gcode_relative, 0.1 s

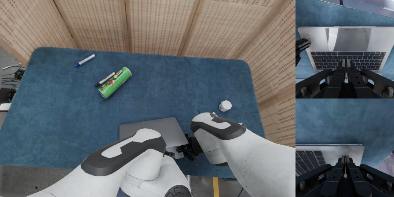R 326 -211 41, -16 50 -85, -95 -31 0, 1. L 284 -93 127, 38 11 -92, -31 95 -2, 1. Camera 213 -32 857, 40 2 -92, 16 -99 4

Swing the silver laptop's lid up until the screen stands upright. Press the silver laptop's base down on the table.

T1 G91 G1 X0.0 Y0.0 Z-1.5 A0.1 B0.2 C0.0 S0.3
T2 G91 G1 X4.2 Y1.2 Z4.8 A0.0 B0.0 C0.0 S0.0
